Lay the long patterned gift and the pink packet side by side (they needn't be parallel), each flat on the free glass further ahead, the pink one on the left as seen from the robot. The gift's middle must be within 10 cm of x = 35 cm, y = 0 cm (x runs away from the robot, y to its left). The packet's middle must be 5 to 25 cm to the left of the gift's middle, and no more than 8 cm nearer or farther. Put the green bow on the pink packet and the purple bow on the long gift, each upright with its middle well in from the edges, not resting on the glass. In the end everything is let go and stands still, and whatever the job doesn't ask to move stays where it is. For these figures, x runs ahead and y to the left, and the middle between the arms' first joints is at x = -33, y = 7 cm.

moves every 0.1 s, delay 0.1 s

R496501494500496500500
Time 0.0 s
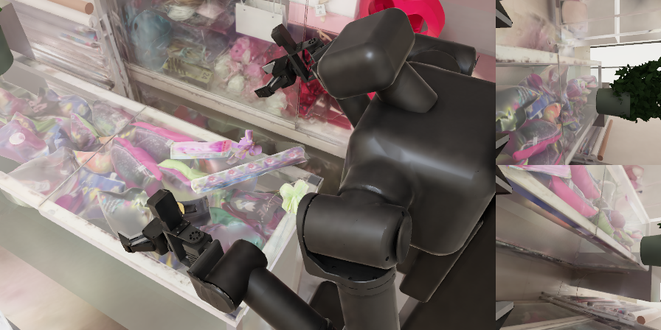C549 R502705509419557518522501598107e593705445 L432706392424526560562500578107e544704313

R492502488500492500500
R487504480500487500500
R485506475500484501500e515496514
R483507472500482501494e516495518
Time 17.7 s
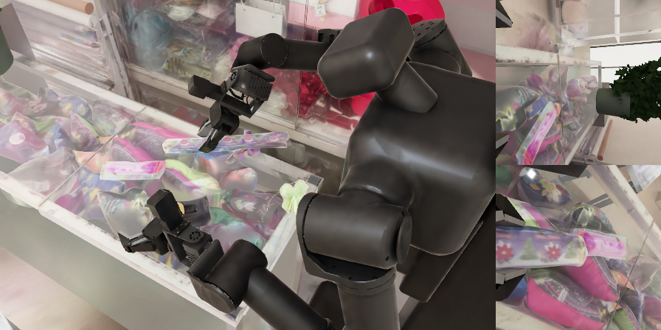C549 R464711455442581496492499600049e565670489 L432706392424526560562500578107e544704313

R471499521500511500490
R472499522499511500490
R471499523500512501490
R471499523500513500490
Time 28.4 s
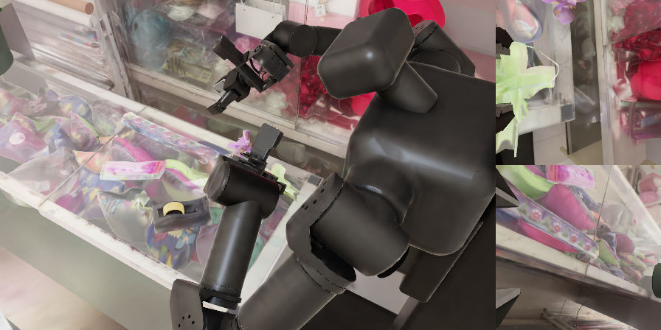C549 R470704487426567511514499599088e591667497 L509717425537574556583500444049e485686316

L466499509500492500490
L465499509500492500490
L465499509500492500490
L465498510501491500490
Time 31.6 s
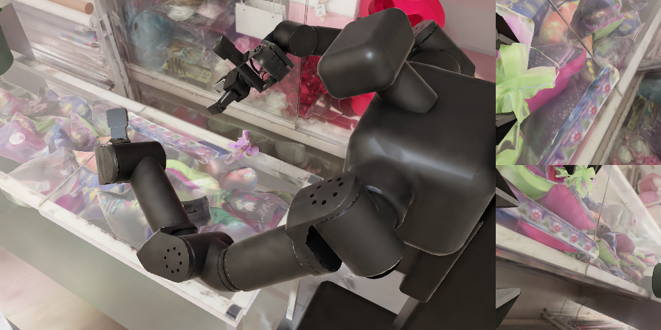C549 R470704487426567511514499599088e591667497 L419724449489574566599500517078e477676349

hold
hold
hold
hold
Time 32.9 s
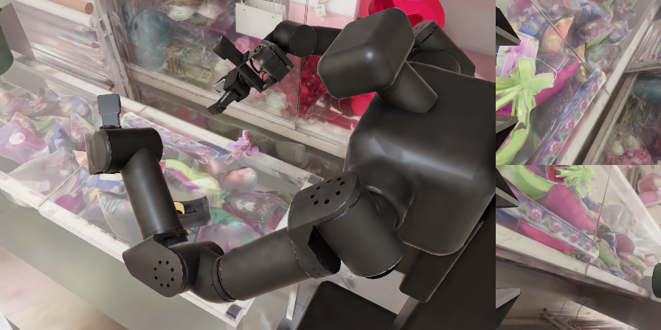C549 R470704487426567511514499599088e591667497 L420707441489574566599500517080e473674342

hold
R509502495500496498500 L501498493501497501500
R517505489500493497500 L502498486502494502500
R525509486501490495500 L504500477504490502500
R529512483501488494500 L505501472505489501500
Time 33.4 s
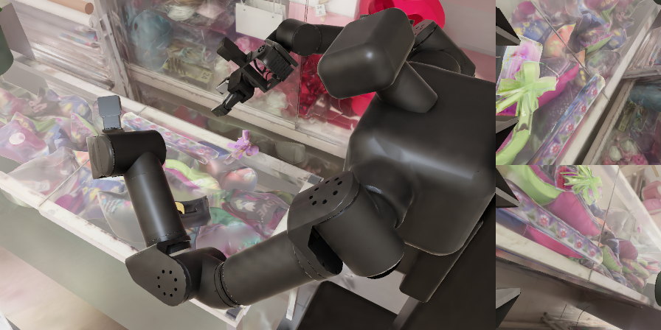C549 R476705483428569504505499600088e594665498 L420706437481572567597502525080e476678338

R530511484501488494500 L506501469505488501500
R531511484501489494500 L506500469505487501500
R531511484501489495500 L507500470505488501505
R531512483501488495500 L507501470505488501506
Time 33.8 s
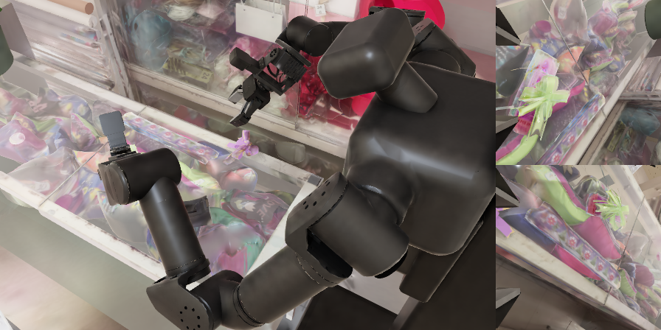C549 R487709476433574493488499599088e601660500 L422704425468566568591502541081e485688332

R519508490501493496500 L505502481503492501500
R516506492501494496500e507498499 L505503484503493500500
R518506489500493497500 L503500483503492501500e516510491
R518506490500493497500 L503501481503492501500e516509489
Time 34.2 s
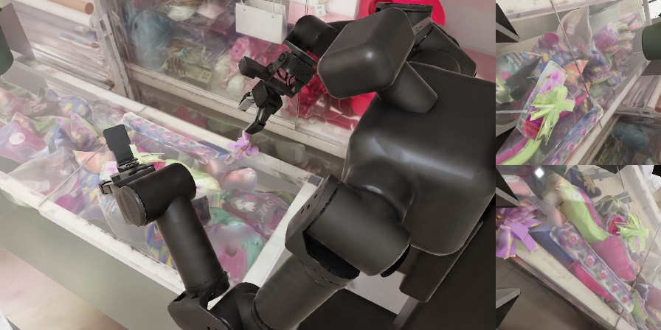C549 R495712472438577486477499597088e605657500 L423704417459562567586501552085e493694328

R512504495501496498500 L502501487501496501500
R510503495501497498500 L501501490501497500500
R510504494500496498500 L501500491501496500500
R510505495500496498500 L501501491501496500500
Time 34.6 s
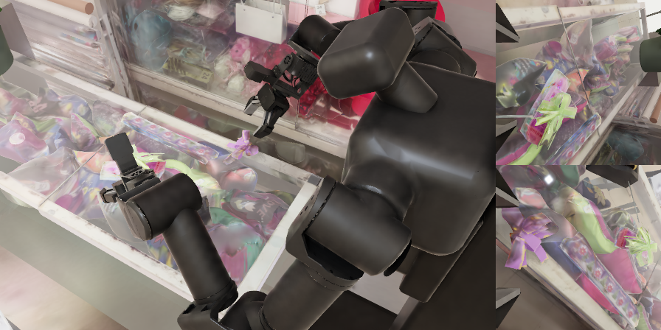C549 R499713469441579483471500596088e607656500 L424704412455561565582501557085e497696326

R509504496501497498500 L502501493501497500500
R507503496 L500501493501497501500
R507502496500498499500 L500500494
R507502497500498499500 L500501494501497500500e502500493
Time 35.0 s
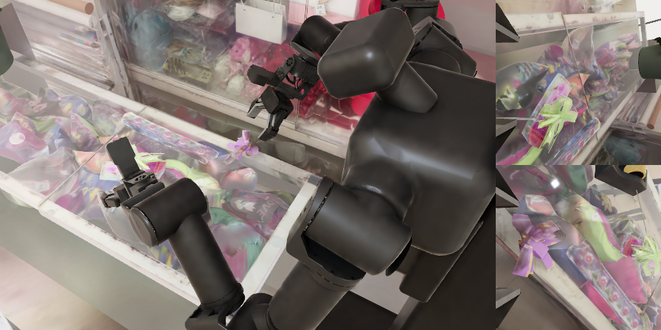C549 R502714468443580481468500595088e608655501 L424703410452559565581500559085e500698325

R507503497500498499500 L500500494501497500500
R505502497500498499500 L499501493
R503502498 L499500497
hold
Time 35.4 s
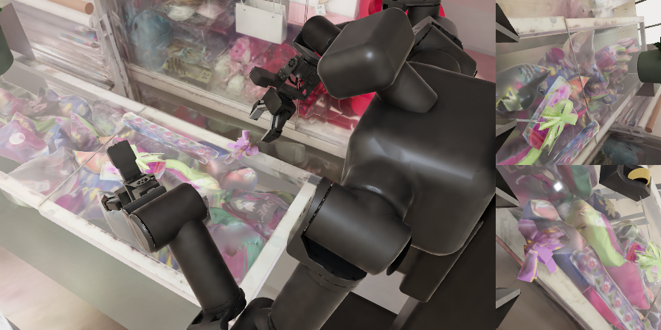C549 R503715467444581480466500594088e609654501 L425703409451559564579500561085e500698323

hold
hold
R493503497
R486506494
R481511492
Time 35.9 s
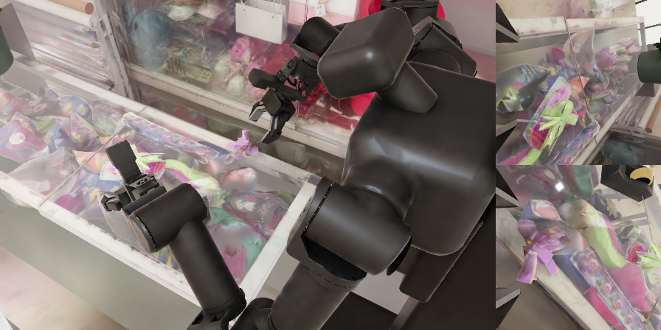C549 R501716465445581480466500594088e606657500 L425703409451559564579500561085e500698323

R481515493
R487520494
R491523496
R496522497
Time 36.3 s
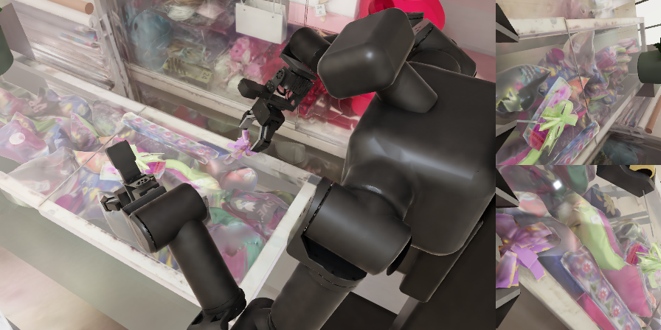C549 R495723464444581481466499594088e601663498 L424703409451559564579500561085e500698323

R499521497
R500512499500500499460
R501506499500500499460
R500501500500500500460
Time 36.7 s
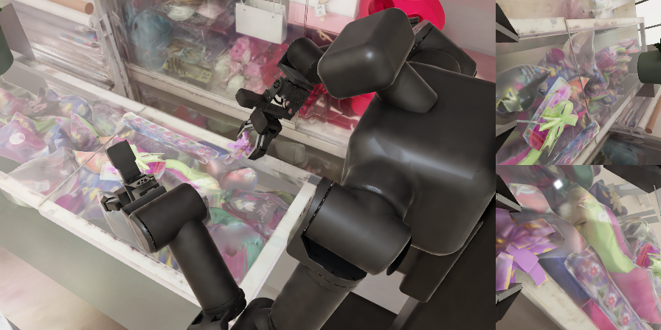C549 R495728463445581480466500594060e600666497 L424703409451559564579500561085e500698323

R500500501500500500460
R500500501500500500460
R500501501500500500460
R500501501500500500460
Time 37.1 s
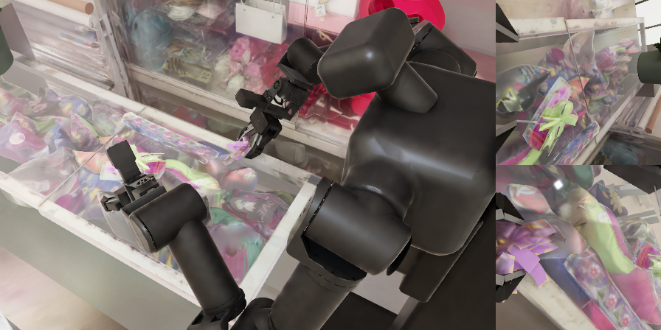C549 R494729463445581480465500594051e600666497 L424703409451559564579500561085e500698323

R497491502
R493481503
R487470504
R484465502e485501500
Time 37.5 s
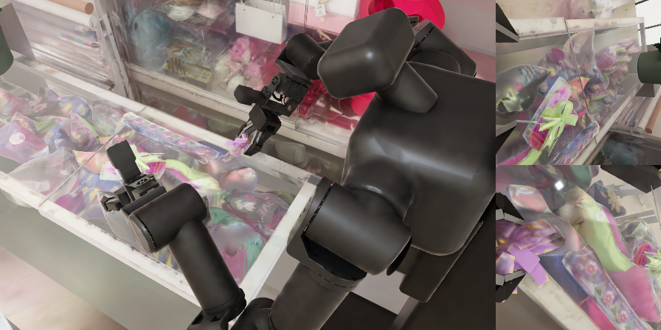C549 R493723464446582480466501594051e598665498 L424703409451559564579500561085e500698323

R488476502e490503499
R493489500
hold
hold
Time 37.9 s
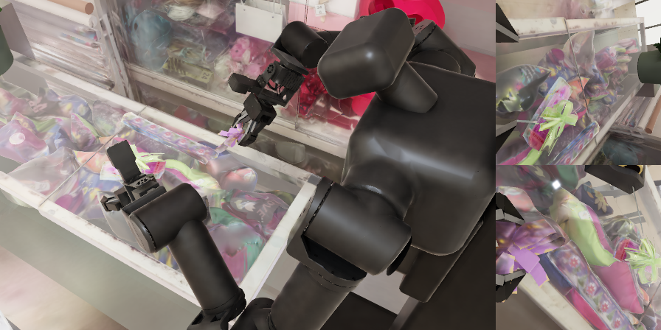C549 R490717464445581480466500594051e593666498 L424703409451559564579500561085e500698323

hold
R490499502
R480499504
R471499507
R468498507
R466498508
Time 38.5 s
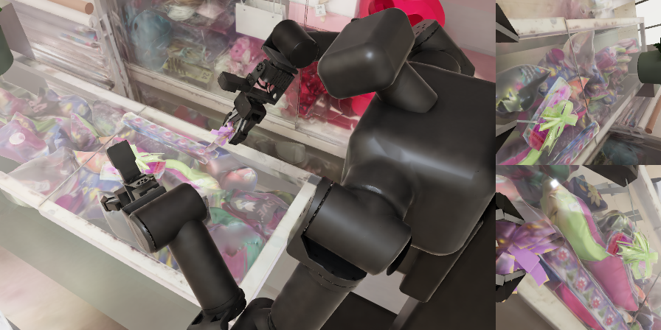C549 R481718467445581480466500594051e586667496 L424703409451559564579500561085e500698323

R466497508
R466498508
R466498508
R466498508
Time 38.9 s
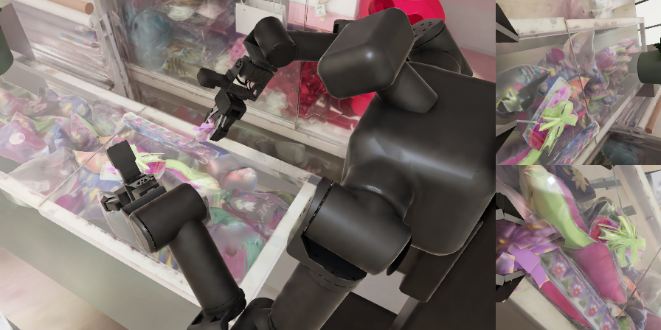C549 R467717470445581480466500594051e574666495 L424703409451559564579500561085e500698323

R466497508
R466497508
R466497508
R466497508
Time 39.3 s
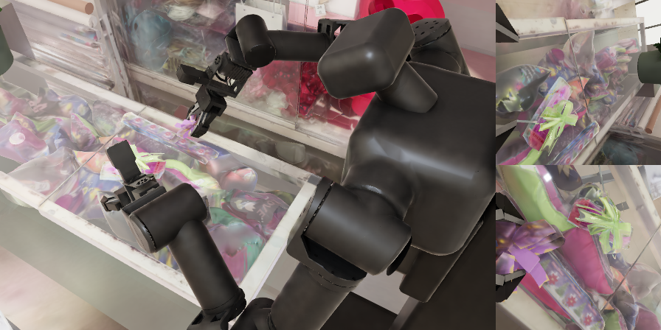C549 R454717473445581480465500594051e563664492 L424703409451559564579500561085e500698323

R466498508
R467499508
R471501508
R479500506
